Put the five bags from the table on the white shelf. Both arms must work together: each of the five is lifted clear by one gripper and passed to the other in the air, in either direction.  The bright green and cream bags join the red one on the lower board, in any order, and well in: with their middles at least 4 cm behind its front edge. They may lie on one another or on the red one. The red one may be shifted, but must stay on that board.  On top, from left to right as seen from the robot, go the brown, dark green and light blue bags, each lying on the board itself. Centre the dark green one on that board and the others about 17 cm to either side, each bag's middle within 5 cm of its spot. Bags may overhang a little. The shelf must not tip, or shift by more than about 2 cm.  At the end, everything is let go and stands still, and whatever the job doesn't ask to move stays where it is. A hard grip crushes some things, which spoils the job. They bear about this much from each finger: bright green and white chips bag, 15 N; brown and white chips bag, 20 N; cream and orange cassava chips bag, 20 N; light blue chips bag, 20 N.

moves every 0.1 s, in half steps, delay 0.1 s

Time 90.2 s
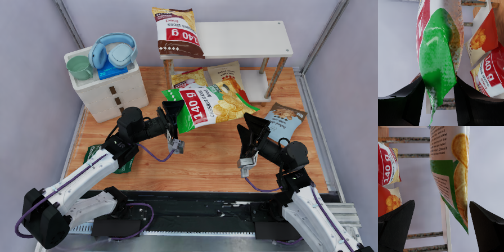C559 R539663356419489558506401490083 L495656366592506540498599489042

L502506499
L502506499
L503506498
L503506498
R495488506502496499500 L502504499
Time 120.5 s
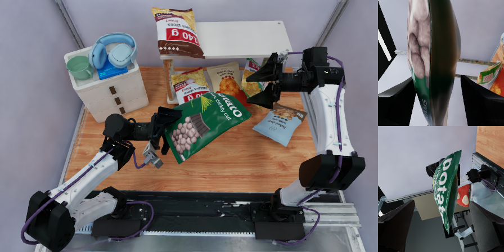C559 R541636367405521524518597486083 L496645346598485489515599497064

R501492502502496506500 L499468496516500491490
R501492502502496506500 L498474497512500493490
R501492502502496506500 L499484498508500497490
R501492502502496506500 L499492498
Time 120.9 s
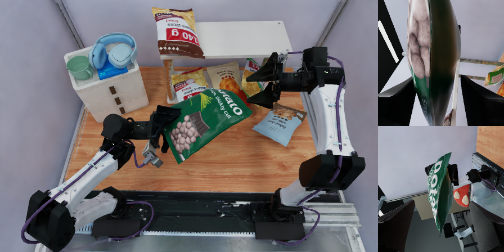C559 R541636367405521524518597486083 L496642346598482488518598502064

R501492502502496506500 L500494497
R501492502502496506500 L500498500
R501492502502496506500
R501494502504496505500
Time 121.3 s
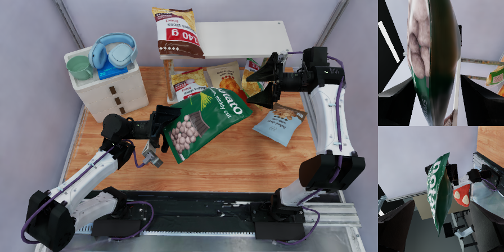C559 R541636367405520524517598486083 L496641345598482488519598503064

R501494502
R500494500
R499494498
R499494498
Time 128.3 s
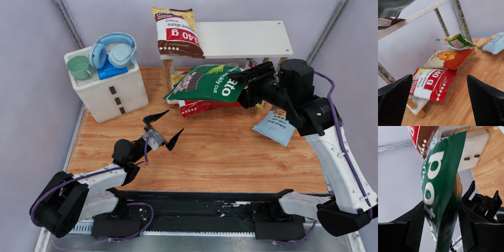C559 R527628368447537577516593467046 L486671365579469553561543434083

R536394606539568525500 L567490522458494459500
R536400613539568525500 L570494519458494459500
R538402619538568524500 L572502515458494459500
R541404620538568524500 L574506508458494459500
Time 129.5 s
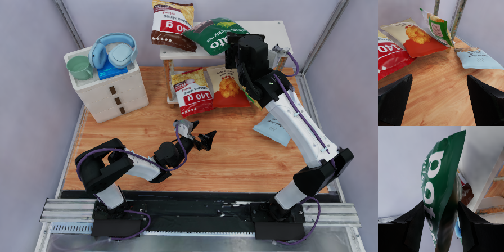C559 R531622408506519598501598481046 L514687367562484577573476436083

R537466578518526514500 L551498491481500475500
R534476577517522512500 L556504487478500474500
R529478594516520511500 L571518481472502473500
R526478576514516512500 L557520482480504480500
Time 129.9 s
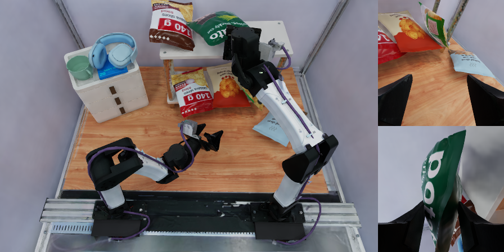C559 R532624419515518597500598482046 L521689366557486581572461442083

R523484570513514510500 L561526481474502479500
R521486564513510510500 L568528481471500475500
R520478555513508510500 L573522480472502473500
R520478543513508510500 L580534476469502473500
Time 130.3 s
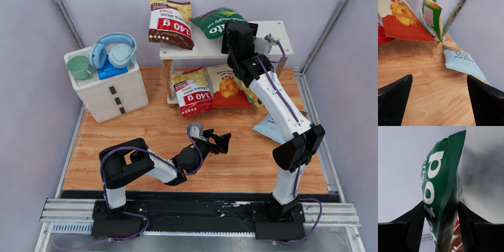C559 R533627429519519596499598481046 L529693364554491583569448450083

R519474528513506510500 L579540478465500474500
R515466516513504510500 L572532482471500475500
R514464515514504512500 L577534479467502473500
R514464515514504512500 L581540481465500471500
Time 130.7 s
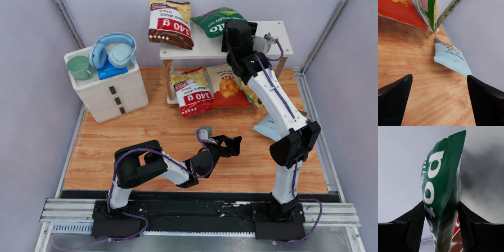C559 R534628431521520596499598480046 L538699362552497586563434460083

R514464515514504512500 L573532484471502475500
R514464515516504511500 L579538482467502473500
R514462515516504511500 L582542482464502472500
R512462516516504511500 L573532487471502475500
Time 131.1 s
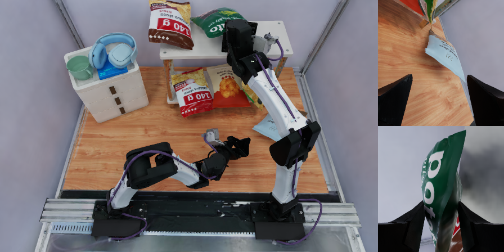C559 R534628431521520596500598480046 L548703360549503587555421472083

R512462516516504511500 L581538488468504474500
R512462516516504511500 L584544488464504472500
R512462516516504511500 L574534491469504476500
R512462516517504512500 L576536490468504474500
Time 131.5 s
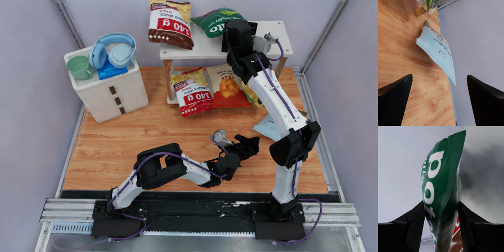C559 R534628431521520596500598480046 L559706361548509588543411485083

R513464513514504512500 L574540491466504476500
R513468510513502510500 L566532490473506478500
R510468507513502510500 L564536491473506481500
R509470506513502510500 L557538489472508483500
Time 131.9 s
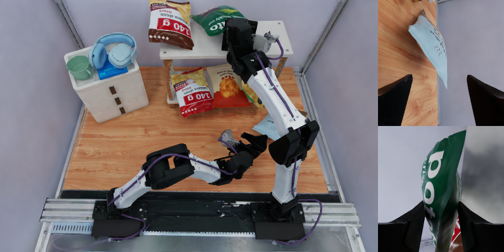C559 R534628432521519596499598481046 L567709362547513587533406497083

R509470506512502509500 L557528489477508483500
R509470506513502510500 L553528490478510484500
R509470506513504510500 L547528489480510487500
R511470504512504509500 L547528489481510489500
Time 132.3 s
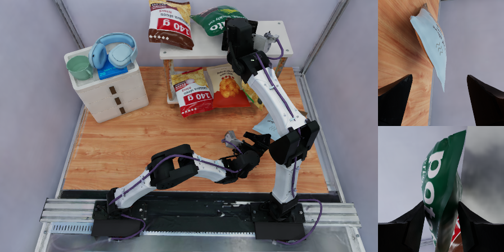C559 R534628433521519596499598481046 L572712363546518587524403508083

R511470504512504509500 L540524487486510491500
R511470504513504510500 L536522488487510493500
R511470504512504509500 L534522489487510493500
R511470504512504509500 L537520489486512491500
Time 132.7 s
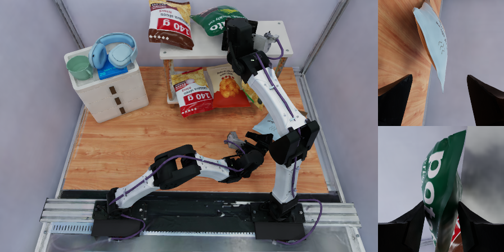C559 R534628433520519596499598481046 L576713363547521586519403513083

R511470504512504509500 L534518489488512494500
R511470504513504510500 L533520490488512494500
R511470504513504510500 L531520491491510494500
R509472506512504509500 L528518491491510494500
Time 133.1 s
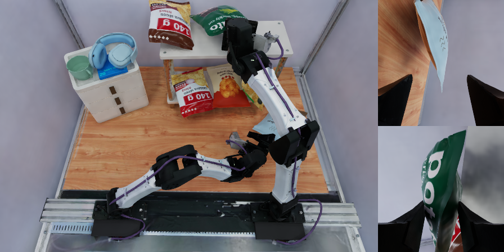C559 R534627433520519596498598481046 L578714363548523585516403517083

R511474504510504507500 L523518490493510498500
R511476504510502507500 L520514490494510499500
R511476504510504507500 L520510490496510498500
R511478504510504507500 L521510491496510498500
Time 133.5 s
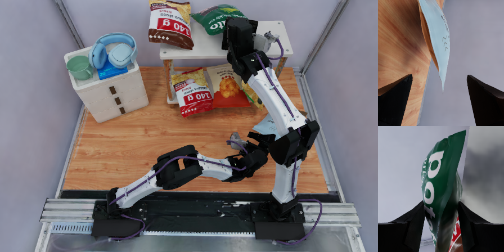C559 R535627433521518596498598482046 L579715363548524584516403519083

R508480504508502507500 L521508491496510498500
R507480502508502507500 L521508491496510498500
R507480502508502507500 L520510490496510498500
R507482502508502507500 L518510491496510498500
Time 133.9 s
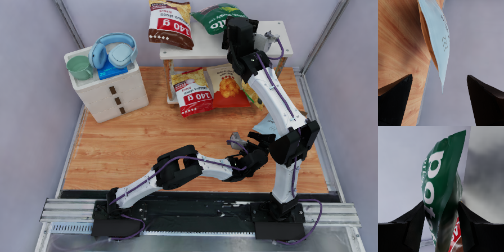C559 R535626433521517596497598483046 L579715363548524584515403519083

R507482502508502507500 L518510491498510497500
R507482502508502507500 L518510491499510498500
R507480502508502507500 L518510491499510498500
R507482502508502507500 L518510491499510498500
R507482502506502505500 L518510491499510498500
R507482502506502505500 L518510491499510498500
R507482502506502505500 L517508492499510498500
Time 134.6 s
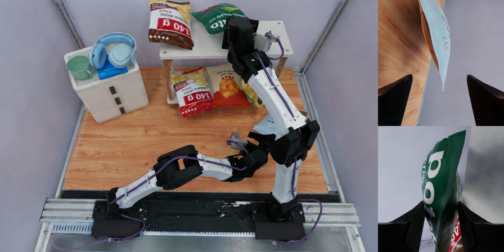C559 R535626433521517596497599483046 L579716363549525584516403519083

R507484502506502505500 L514500495499508498500
R507484502506502505500 L510492497
R506486501506502505500 L509488498
R504484502506502505500 L506488498
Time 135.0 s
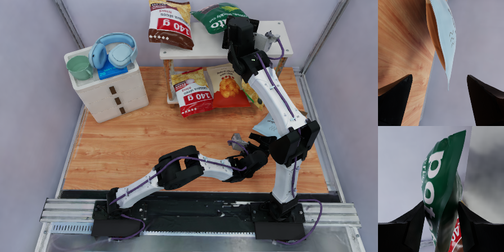C559 R535626433521517596497599484046 L581718361551526582517403520083

R504486502506502505500 L504492499
R506486501505502504500 L503494500
R506486501505502504500 L503494500
R504486502505502504500 L503492500
R504486502505502504500 L503494500
R506492501506504505500 L510498510
R507498500506506505500 L517504519
R510508500508512507500 L530510535500502497500
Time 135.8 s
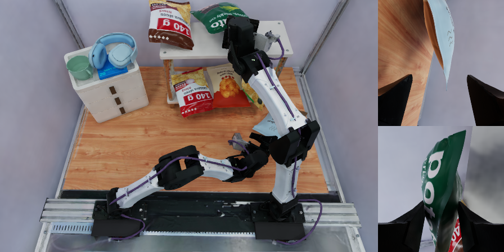C559 R535626433521517596496599484046 L581717361552525581516403520083

R513520497508516507500 L534520547
R514526492508518507500 L533524560
R520516487509520508500 L531524564499502506500
R519504478512520509500 L529520554498502507500
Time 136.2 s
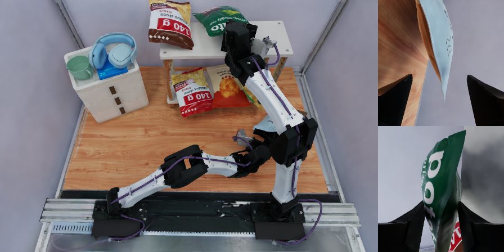C559 R536631435526516595493599486046 L588719368553523582512403519083

R519508475508520507500 L526518541499504508500
R522510476506520505500 L523518533499504508500
R521512479505518504500 L521520527499504508500
R521508479501514502500 L517520525499502508500
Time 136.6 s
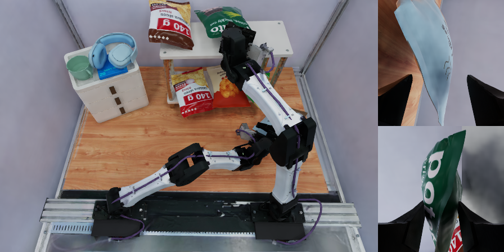C559 R536633435531512594489599491046 L592720376553523582512403519083

R520506480500512500500 L511520524499502508500
R518504481498508497500 L505516516498502507500
R515504481498508497500 L500512510498502507500
R513504480496506498500 L498508507
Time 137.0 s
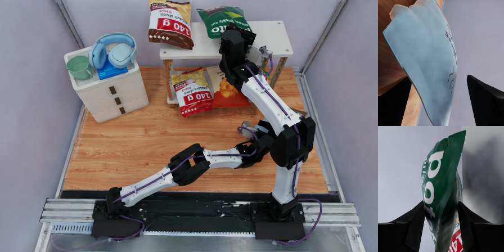C559 R537634435534511593487599493046 L595722378553524581513403520083

R513502480496506498500 L498504504
R513502480496506498538 L500500503500500503494
R513502480496504498538 L499500506500500503494
R511502481495504496529 L499500506500500503488
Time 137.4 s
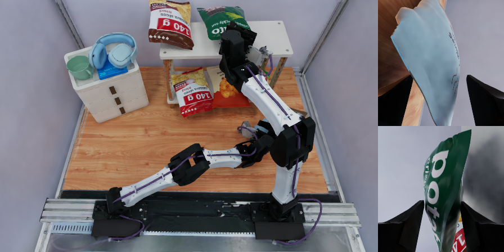C559 R538633435535511593487599494068 L594722378553525581514403520079

R508504481495504496500 L498500504500500503488
R508504481495502496500 L498502504500500503488
R508502481495502496500 L498504504500500503488
R508504481495502496500 L498504504500500503488
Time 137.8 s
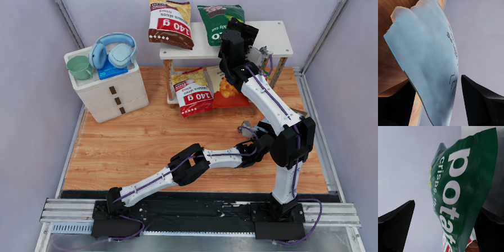C559 R538633435535511593487599494083 L595722378553524581514403520064

R508504481495502496500 L498504504500500503488
R508504481495502496500 L498500504501500502488
R508504481495502496500 L498500504501500502488
R508502481495502496500 L498500504501500502488
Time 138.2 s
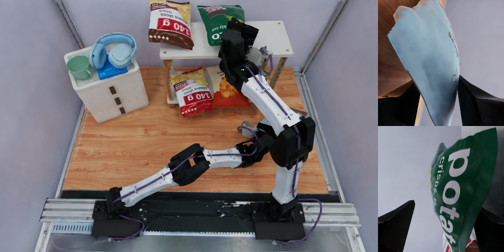C559 R538633435535511593487599494083 L595722378553525581514403520052

R508502484 L498500504501500502488
R505504486 L498500504500500503488
R503506490 L498502504500500503494
R502510493 L498500504500500503494
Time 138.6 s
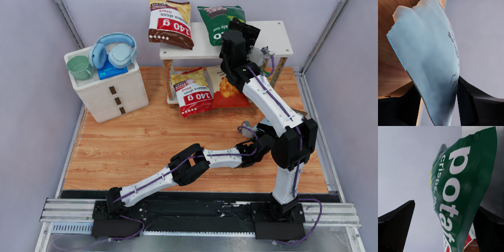C559 R539633433536511593487599493083 L595722378553525581514403520048

R501512494488502501500 L492484493500500503494
R502516496478502504500 L488470481500500503504
R503520498467502510500 L481444469
R500522503460500513500 L476420455
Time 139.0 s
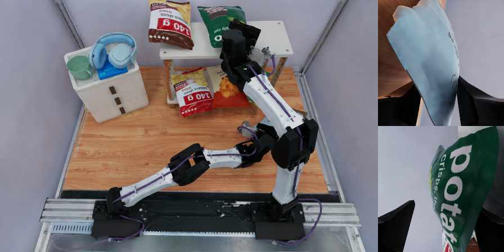C559 R539632432536515592485598490083 L594722378553525581515403520048

R497550510460500510500 L476416463
R481582485464498500500 L481394459
R474600459471498492500 L483374458502500493500
R472586453480498490500 L482370466504498489500
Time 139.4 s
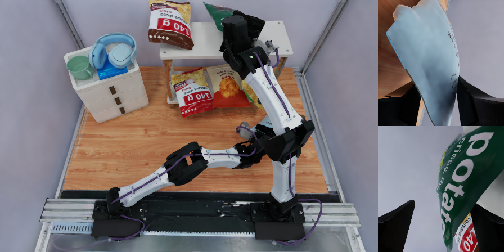C559 R539629431535525590478596482083 L591720374553530579521405522048

R471536436495500494500 L473350465505498484500
R476488433509502498500 L466342463505500481500
R492484450510506500500 L468366469505500484500
R494486452510506500500 L468362464505502481500
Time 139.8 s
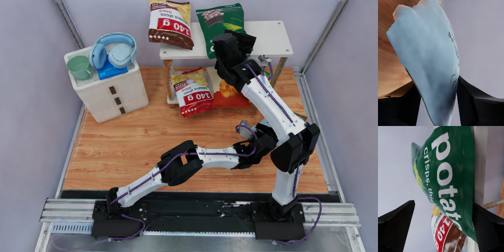C559 R533638421533530590483595475083 L588710369554530578522405522048

R498494471507506500500 L477382473504502482500
R494494466505506496500 L462388464503506480500
R488478464506506495500 L454378457501512479500
R486468455508506494500 L443368448502518476500
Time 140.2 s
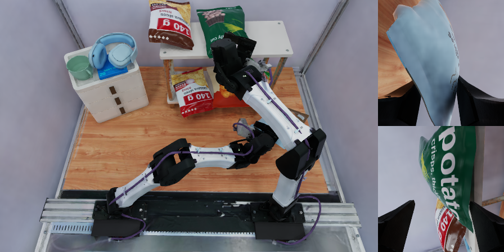C559 R532635417533527590482596478083 L585703367555529578521404521048

R493476465506506495500 L463366458502514473500
R503488478504506495500 L483372471504510469500
R505478481501504494500 L472382473503516468500
R498468474500500493500 L447402467500526470500
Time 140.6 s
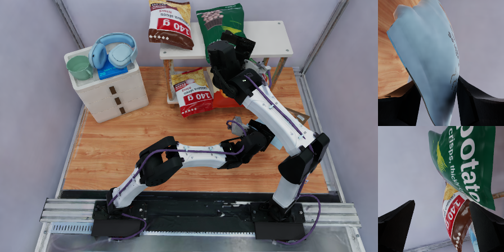C559 R529628411533521592481597484083 L578694362561528574519404521048

R493456468501496492500 L429402464498532471500
R493434465500486493500 L429380473500534464500
R500426464497480492500 L431362489506534458500
R506420468494474492500 L430370491507536457500
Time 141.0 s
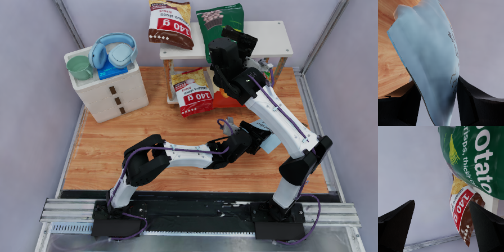C559 R528622407531519593480597487083 L570694357570531565521405523048

R504430466490464490500 L426386492511540459500
R507450470486458485500 L421394490514544462500
R506476478481460482500 L426398486516544462500
R501494479481458479500 L423394486520542464500
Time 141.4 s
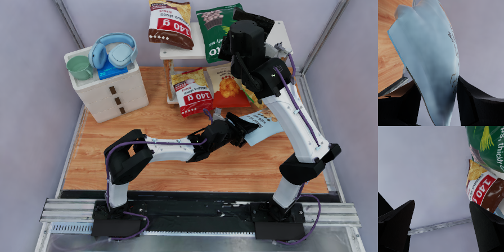C559 R530604402519515597478597490083 L558687361581524554513403522048

R497502480481456479500 L420392481524542462500
R493522490479454476500 L413394478526544462500
R486532495480464480500 L435404474524536466500
R486532495484464482500 L432408474526534468500
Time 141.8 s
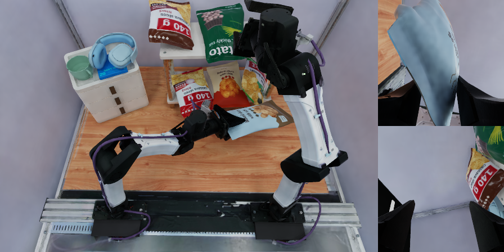C559 R536594396502515599482597485083 L545681365590513541507402517048

R483544501483462481500 L427412470527534469500
R493540498483458481500 L410416471528536471500
R498530497488466484500 L422420474528530474500
R499520486492462486500 L420418478528528474500
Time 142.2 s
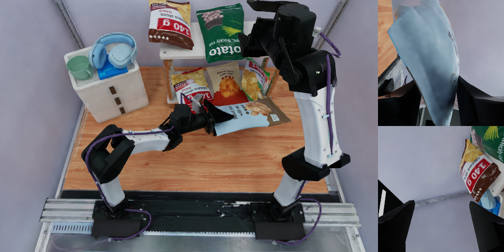C559 R538595395490520598489597479083 L535677367595505531501401512048

R496524485492460486500 L420422468529530475500
R504526479490456487500 L409426467527532477500
R504524482491464489500 L423434468523526480500
R501524474491460489500 L423426476521522479500
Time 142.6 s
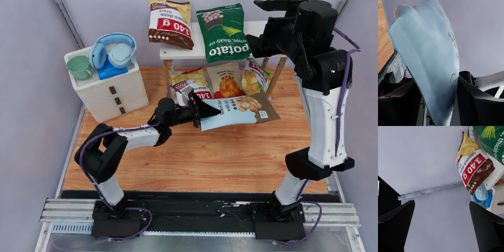C559 R542595394480521596493597477083 L526673369597497523496400505048

R503524468494456489500 L425422474520520480500
R515522463494454489500 L417420478520520480500
R524528459494452489500 L417408488523514480500
R516536455494446489500 L427400493523508480500
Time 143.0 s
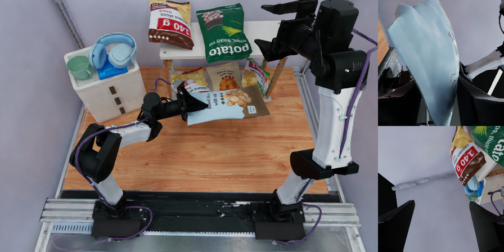C559 R548597390466525591499596474083 L513665372598488516488401499048

R510540454494444489500 L441396492524506482500
R513554447496440491500 L454386492525504481500
R516566442496436491500 L458380494528500481500
R509560453495446494500 L467398490523500485500
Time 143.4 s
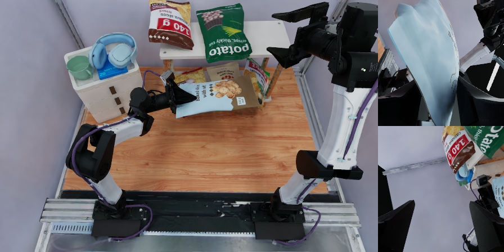C559 R554601385451528583507596472083 L505657376597482515483402494048

R505558451505444496500 L475416484519500485500
R503566448509444498500 L481430482516500488500
R505570451507448500500 L485440481513500490500
R509562456516452501500 L487444483513500490500
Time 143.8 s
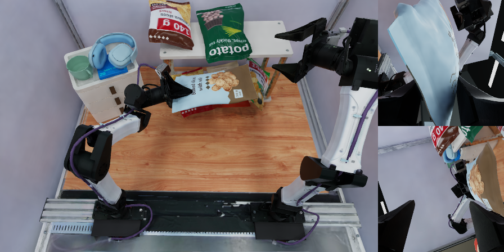C559 R558611378436531570514595471083 L503651377597478514480403488048

R501558459520454503500 L488448484511500491500
R498562458518456504500 L488450481511500491500
R497546467519464505500 L489450483511500491500
R497534472519468505500 L491452482511500491500
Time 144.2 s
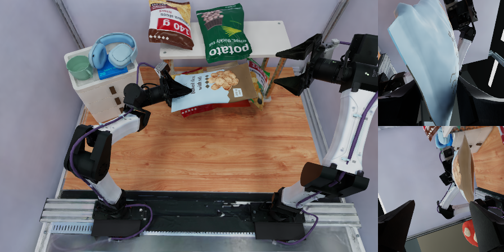C559 R560621373425528561518596478083 L502650377597478514479403488048

R495530474515474506500 L491452482511500491500
R497524477513478507500 L489452483511498491500
R497524480509480508500 L491454482511498491500
R498520481507482510500 L491454482511498491500
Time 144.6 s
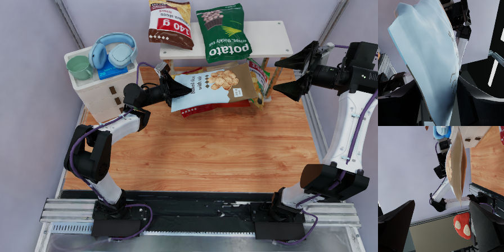C559 R560626371421524556520597486083 L502650377597478514479403488048

R498518484504484509500 L489454483511500491500
R498520484501486512500 L489454483511500491500
R498520484501486512500 L491454482511498491500
R498518484500486513500 L491456484510498493500
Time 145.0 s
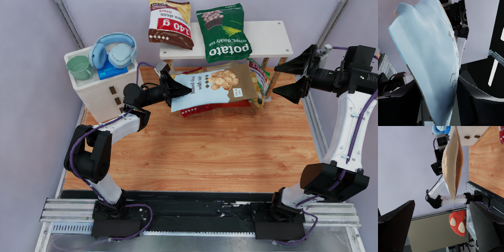C559 R560628370418523553521597490083 L502650377596477513479403488048

R497510487501488512500 L491456484510498493500
R499504488499490511500 L491456484510498493500
R498504491497492512500 L491456484510498493500
R498502491497492512500 L491456484510498493500
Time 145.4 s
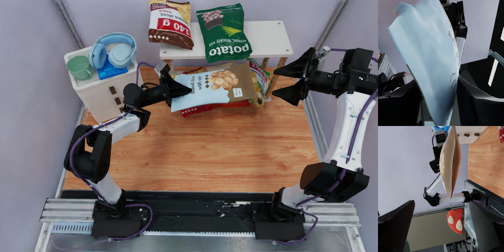C559 R560630369417522552521597493083 L502650377596477513479403488048

R500502493497494512500 L491456484510498493500
R500500493497494512500 L491456484510498493500
R498500494497494512500 L491458484510498493500
R499498496497494512500 L493468490508498494500
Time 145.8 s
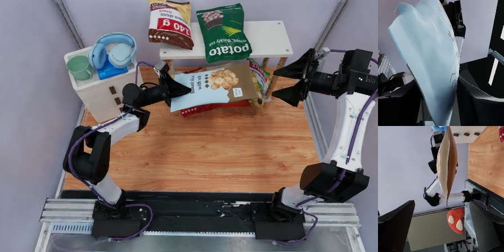C559 R560630368417522551521597493083 L502647376596476513478404486048

R499498496497494512500 L496482498
R499498496494494512500 L499496506
R499498496494494512500 L500502507
R499498496494494512500 L500502507
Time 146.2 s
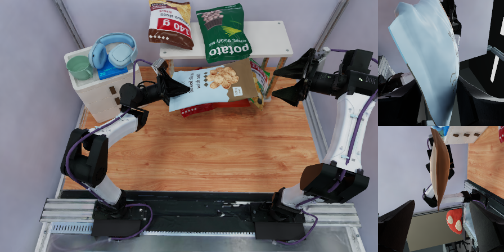C559 R560630368417522552522597494083 L501644374596474512476405482048

R499498496494494512500 L500502507
R499498496494494512500 L500502507
R499498496494494512500 L500502507
R499498496494494512500 L500502507
R499498496494494512500 L500502507
R499500496494494512500 L500502507
R500502500496494508500 L502502506
R502504503498496507500 L502504506
